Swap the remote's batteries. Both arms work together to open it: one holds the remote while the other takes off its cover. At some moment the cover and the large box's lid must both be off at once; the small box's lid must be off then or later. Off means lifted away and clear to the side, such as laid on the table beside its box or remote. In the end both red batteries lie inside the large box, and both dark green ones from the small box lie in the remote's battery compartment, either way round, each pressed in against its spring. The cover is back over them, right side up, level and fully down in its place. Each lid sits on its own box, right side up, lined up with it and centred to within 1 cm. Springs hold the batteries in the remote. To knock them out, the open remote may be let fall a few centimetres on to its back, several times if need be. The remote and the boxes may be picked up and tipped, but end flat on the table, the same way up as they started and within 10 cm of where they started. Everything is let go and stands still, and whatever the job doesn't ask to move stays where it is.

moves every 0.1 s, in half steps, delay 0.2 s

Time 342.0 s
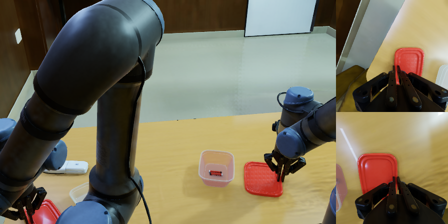C530 R597687466500600500599500483008 L404686419500600500577500564008

R496450501 L515454506
R493430504 L528442512
R471430506 L553448524
R450444508502498501493 L568464530
R426468510 L563484528
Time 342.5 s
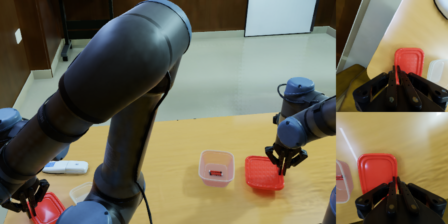C530 R596678466501600499599499483008 L408678420500600500577500564008

R418480512502496501493 L543490519
R435492510 L519498507
R454494508 L508498502
R480496505
R489498503
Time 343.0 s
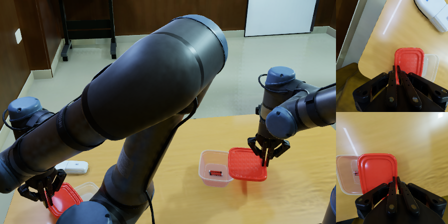C530 R582672467501600500599499485008 L418674425500600500577500564008

hold
hold
R482498503 L513500506
R467498505 L526500512
R429500509 L557502525
R401500513 L580504533
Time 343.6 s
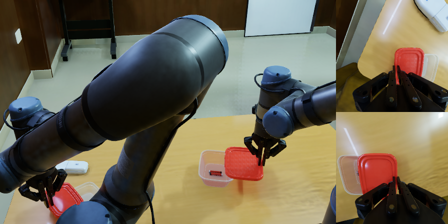C530 R578671468501600500599499485008 L419674425500600500577500564008

R397506512 L582510534
R416510511 L567514528
R455520506 L537520515
R478524504 L517524507
R498518501 L502518501
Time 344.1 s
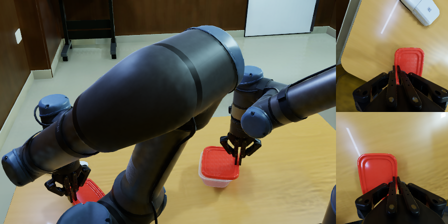C530 R560673470501600500599500485008 L435676432500600500577500564008

R498508499 L500508500
hold
hold
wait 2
R500502500500502500514 L500502500500500500514
R500502500500502500513 L500502500500502500512
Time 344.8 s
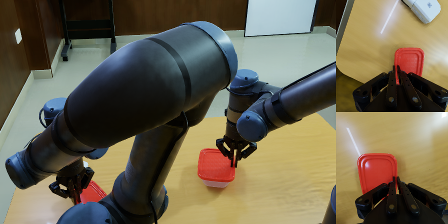C530 R558675470500600500599500485008 L436679432500600500577500564008

R500486500500502500513 L500486500500500500512
R500470500 L500470500
R471476506 L515474515
R442494512 L530492527
R427510514 L538508534
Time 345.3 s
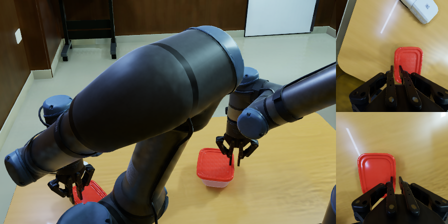C530 R558673470501600500599499484020 L436676432500600499577500564020

R432510514 L534510533
R456518508 L522518523
R474524505 L513524514
R493522502 L503522505
R498514501 L501512502
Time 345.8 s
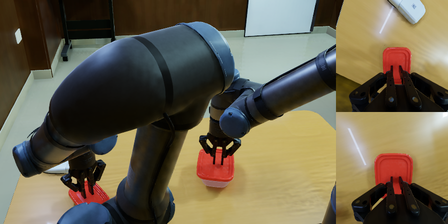C530 R545675473500600500599500484020 L443678438500600499577500564020

R500500500 L500500500
R500500500 L500500500
R507490496
R503486497
R500486500
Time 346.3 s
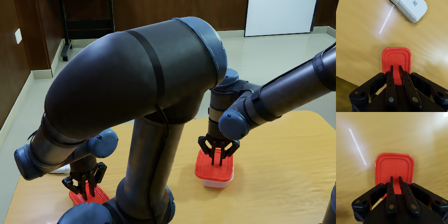C530 R544675473500600500599500484020 L443680439500600499577500564020

R498490501
hold
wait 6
R500488500 L500490500
R502478499 L500480500
R513462489 L494450500
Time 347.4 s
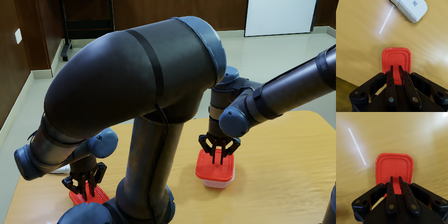C530 R545674473500600500599500484020 L443680439500600499577500564020

R525456478498502499500 L488430499
R542464462498504499500 L480416498
R556482452497506497500 L474418497
R550494458 L478438498
R533498472498504499500 L484458497
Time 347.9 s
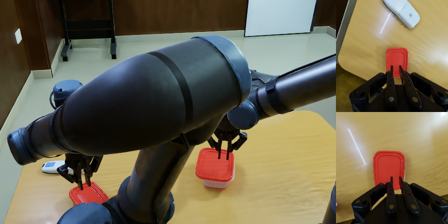C530 R550666468501600499598499482020 L441667438500600499577500564020

R514500487 L494484500
R506500493 L496492501
hold
hold
hold
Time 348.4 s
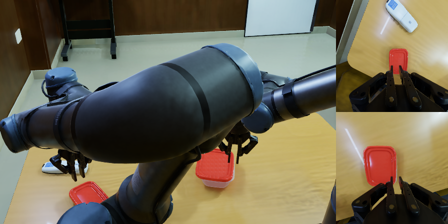C530 R555665464501600498598499480020 L438660438500600499577500564020

R504508507
R506516516
R510532532502500501500
R514542539504500501500
R512544531
R506540514
R502528501
R502522501
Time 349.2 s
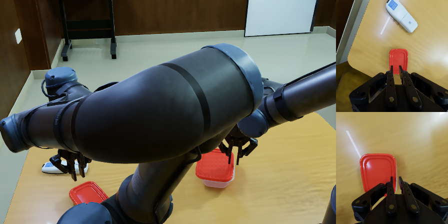C530 R557672470500600500598500480020 L438660438500600500577500564020

R502510499
R502506501
R504504499
R504504499
R502504499
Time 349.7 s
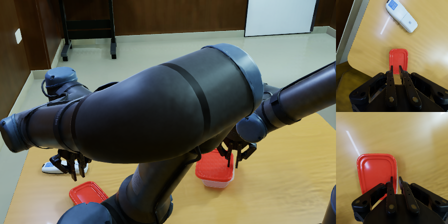C530 R557676471500600500598500480020 L438660438500600499577500564020

R502504499
R502504499
R502504499
R503504497
R502504499
R502502499
R504502499
R505502497
R503504497498498499480
R502504499498498499480
R502504499498500499481
R505504497501500498492
R506488495501500498493
R502482499501500498493
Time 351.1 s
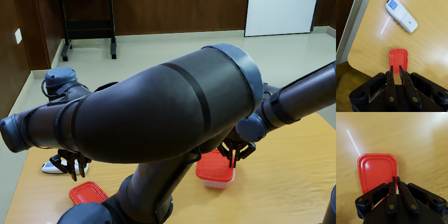C530 R557675470500600500598500480008 L438660438500600499577500564020

R501468498
R496470501
R498480501
R499492502
hold
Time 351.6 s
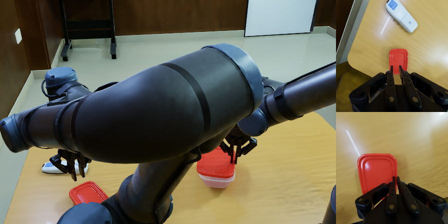C530 R557671470501600500598499480008 L438660438500600499577500564020

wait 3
R511500499
R524502497
R558504494
R582504490500496500493
R597504488
R597506488500494500493
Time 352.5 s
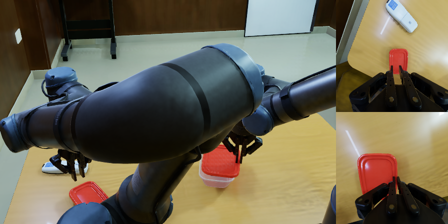C530 R561670470501600500598499480008 L438660438500600499577500564020

R574506490
R550504494
R522502496
R511502497
hold
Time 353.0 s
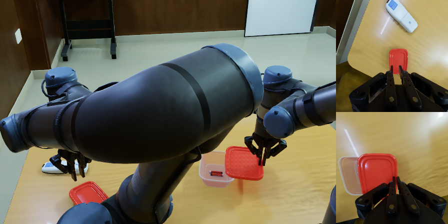C530 R580671468500600500599500483008 L438660438500600499577500564020

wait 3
R490500499
R479500502
R450500506
R431502509
R412502510500498500493
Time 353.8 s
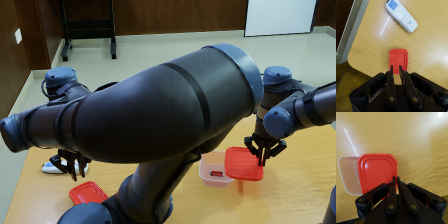C530 R579671468500600500599500483008 L438660438500600499577500564020

R407502511
R424510509
R446518507
R476522503
R487520502
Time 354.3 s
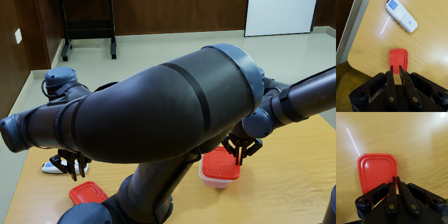C530 R562672470500600500599500484008 L438660438500600499577500564020

R498514501
R500508500
hold
hold
hold
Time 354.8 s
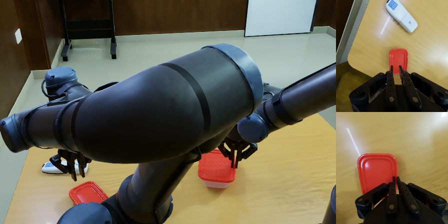C530 R558676470500600500599500484008 L438660438500600499577500564020

hold
R500500500500500500514
R500500500500500500513
R500486500500500500513
R500470500
R471474506
R442490512
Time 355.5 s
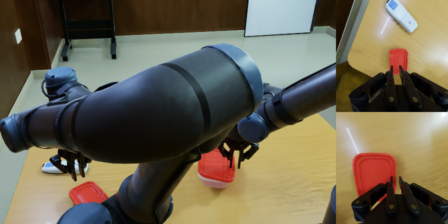C530 R559675470501600500599499484021 L438660438500600499577500564020

R425508514
R430510513
R454518508
R474524505
R491520502
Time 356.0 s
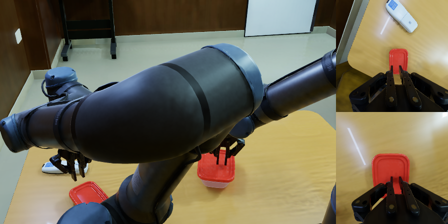C530 R547674472501600500599499484020 L438660438500600499577500564020

R496514501
R500504500
hold
hold
hold
